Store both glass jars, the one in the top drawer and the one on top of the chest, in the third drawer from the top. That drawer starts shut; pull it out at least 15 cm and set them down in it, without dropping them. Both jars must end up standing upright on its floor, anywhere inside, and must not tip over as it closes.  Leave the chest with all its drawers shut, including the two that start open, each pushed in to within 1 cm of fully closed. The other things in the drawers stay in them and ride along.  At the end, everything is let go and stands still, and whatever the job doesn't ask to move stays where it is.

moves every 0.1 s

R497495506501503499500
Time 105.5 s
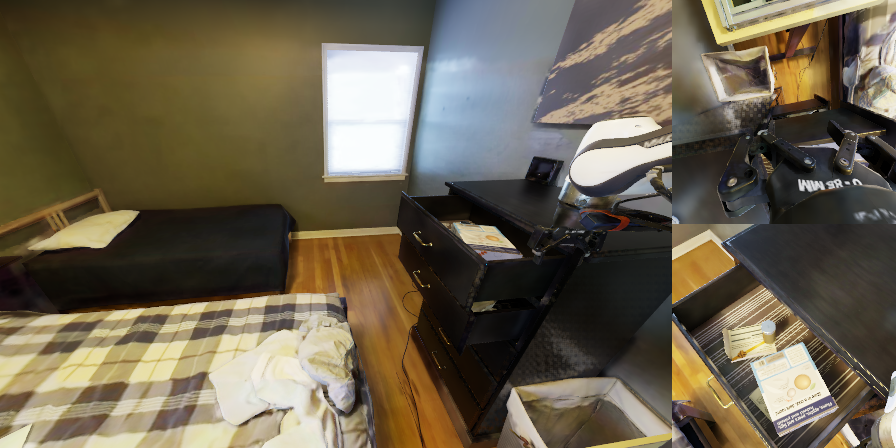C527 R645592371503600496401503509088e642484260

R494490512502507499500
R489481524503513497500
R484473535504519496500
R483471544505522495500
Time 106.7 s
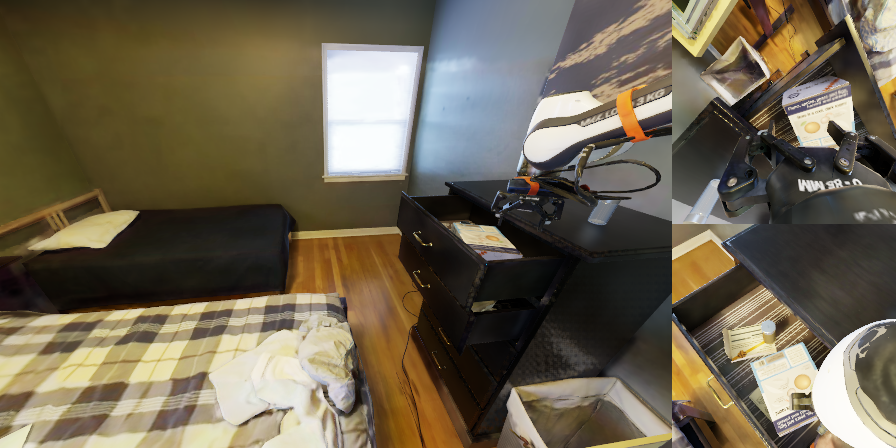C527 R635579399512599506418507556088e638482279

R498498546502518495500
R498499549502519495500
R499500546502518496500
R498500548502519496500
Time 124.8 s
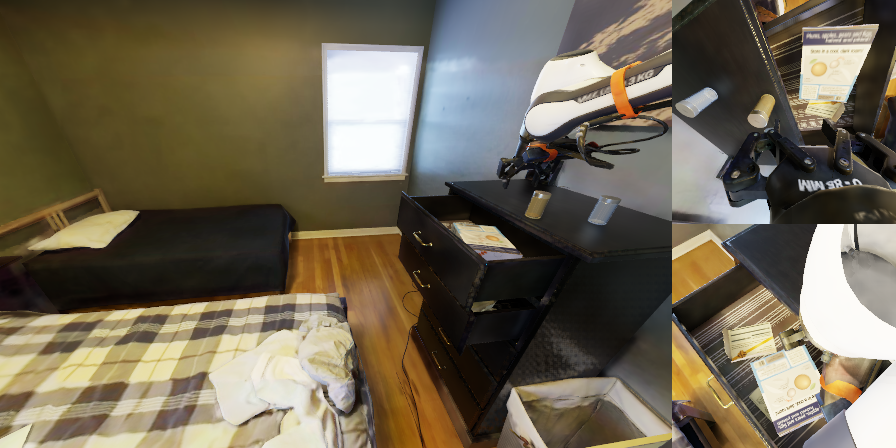C527 R645556424524593528404519522074e639482286

R472513495500493488500
R471513495500493488514
R470513495499492487514
R465515494499491485511
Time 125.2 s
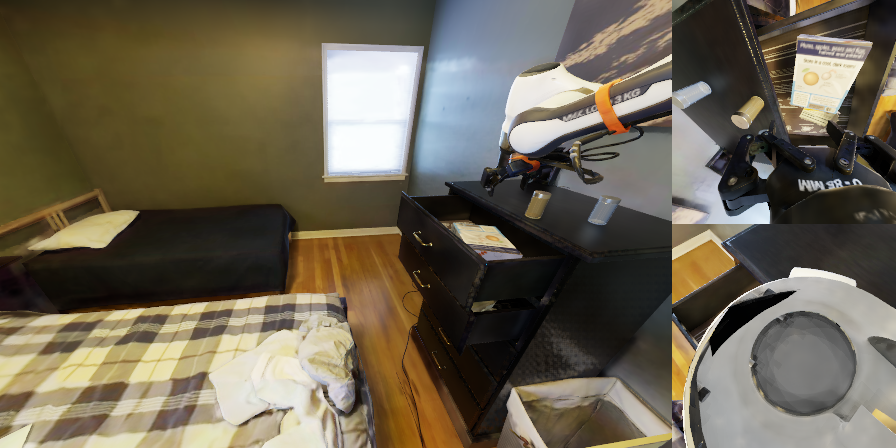C527 R635560422532590529405530512087e637482286

R470512496499493488500
R468514497499493488500
R467515499499493487500
R462518499498492486500
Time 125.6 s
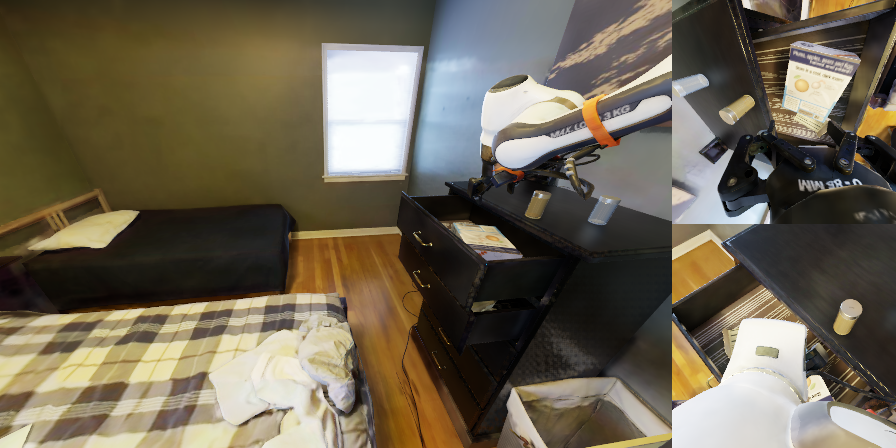C527 R625564418540587530409541503088e636482287

R468516501499493489500
R467517501499492489500
R466518502499492488500
R462520501498491486500
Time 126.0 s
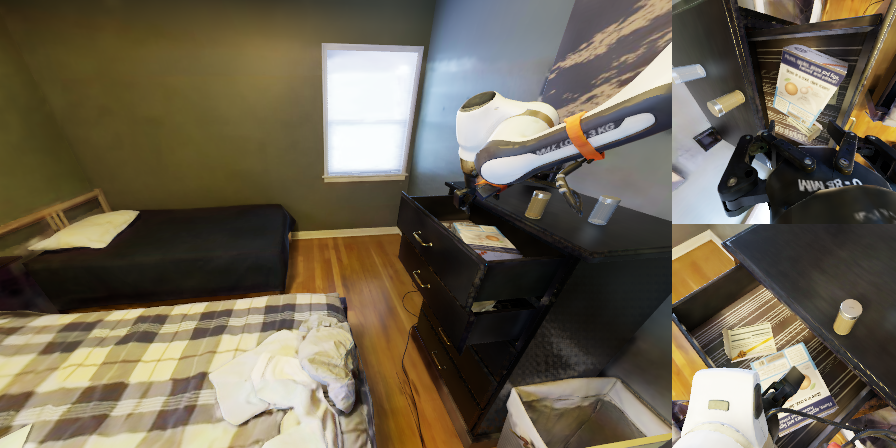C527 R615569416547583531414551494088e634483290

R457524501498490485500
R456526503498489484500
R459526506498489486500
R461529508498489486500
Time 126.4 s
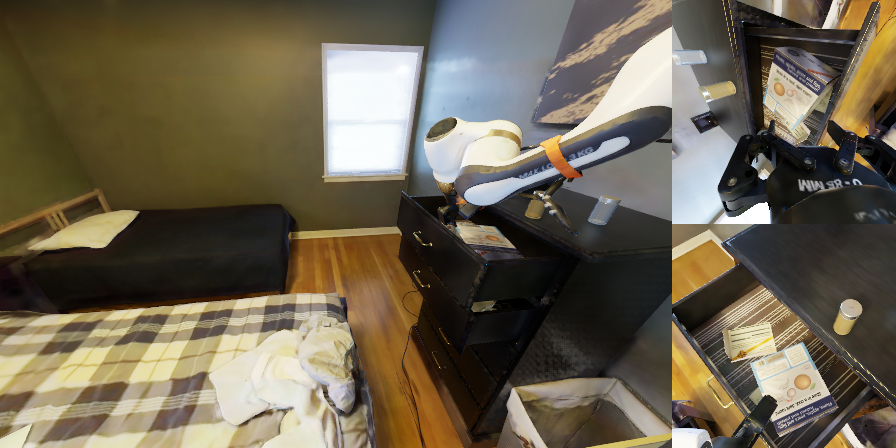C527 R604577412556576534425563482088e631484297

R462532510498488485500
R465531510498489486500
R465535510498489486500
R466538511498489486500
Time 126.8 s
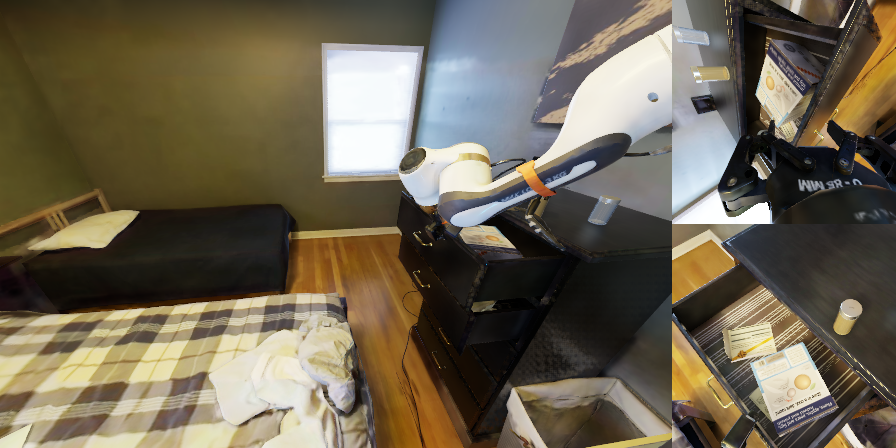C527 R596586412563568539438573471088e628488306

R469536511498490488500
R471540511498489487500
R473543512498488487500
R475541512498489488500
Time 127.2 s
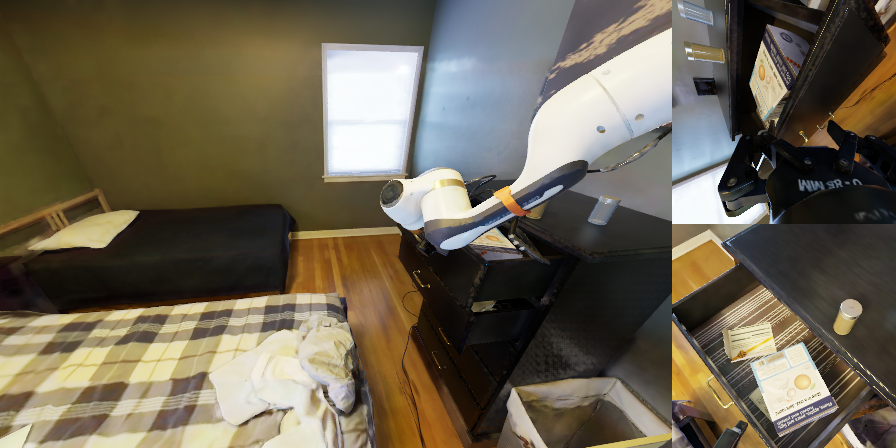C527 R591597412567560544454580462088e623493316

R477544512498489488500
R480547513498489487500
R482546513498489487500
R485550514498489487500
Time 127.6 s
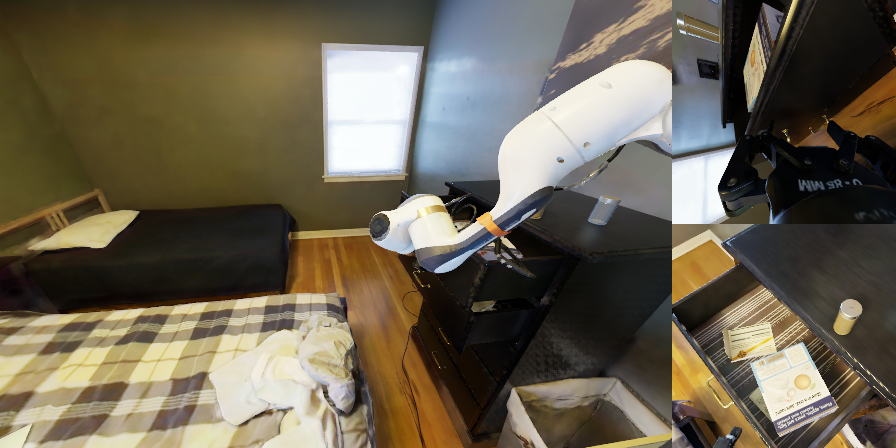C527 R588609412570551549470584455088e618500325

R487551514498489488500
R488553515498488487500
R489539513499491491500
R490540513498491491500
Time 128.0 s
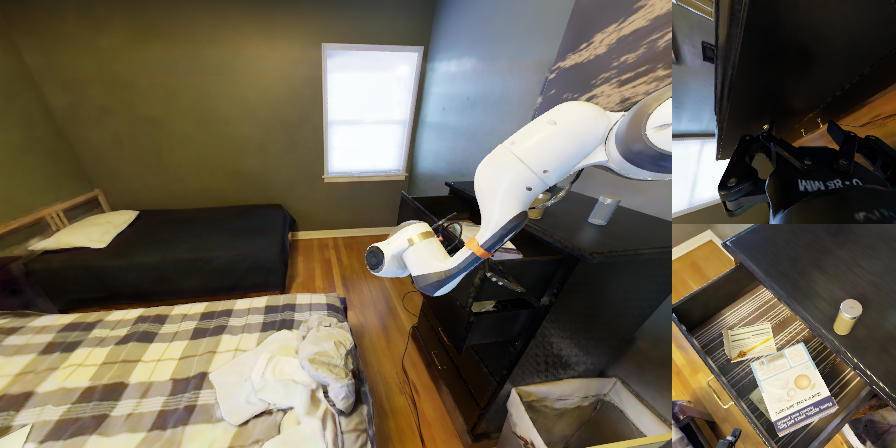C527 R587622414571544555485586450088e613508333

R491541514498491491500
R492546514497489489500
R492539512498491491500
R499539512497491491500
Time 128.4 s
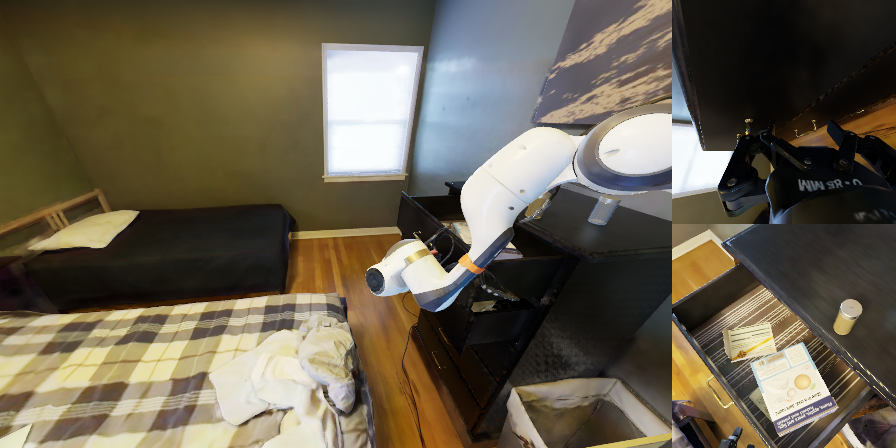C527 R588633415571538559497585448088e609515337

R506537514497491491500
R516529515498493493500
R524522514498494495500
R528514512499495498500
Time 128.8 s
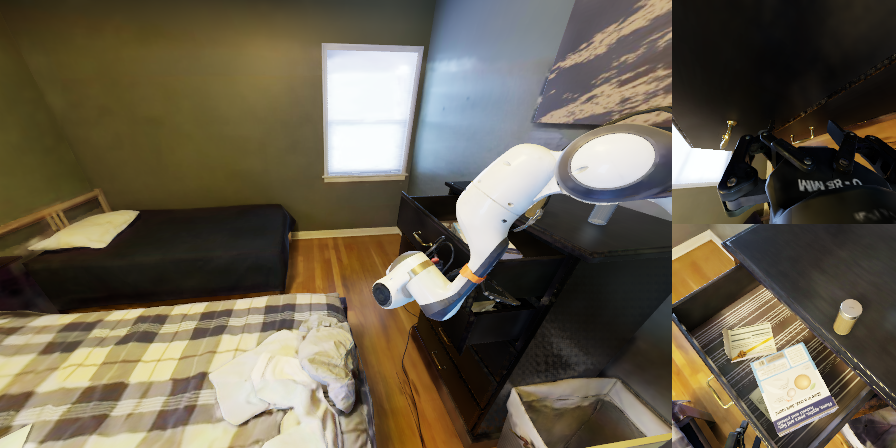C527 R595639418571533562507585447088e608520340

R530510509498496500500
R534508507498497502500
R541507507498498503500
R549506507498498504500
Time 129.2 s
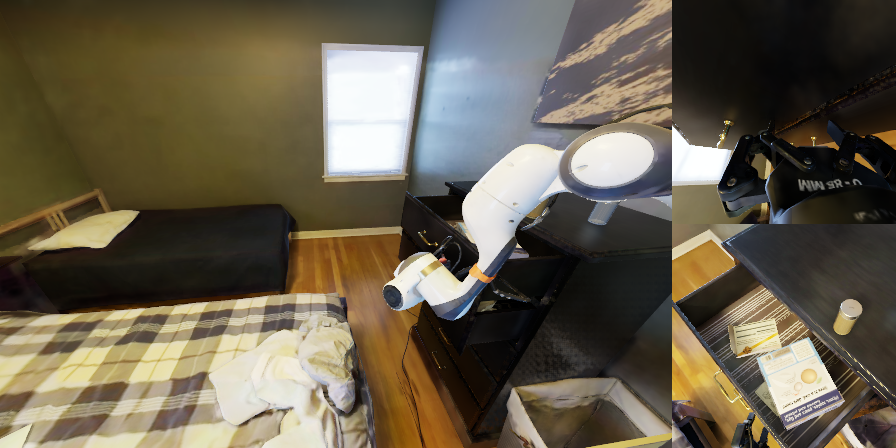C527 R603640421571532563510584447088e610519341

R554506507499499504500
R549505505499499504500
R555504504
R560504505
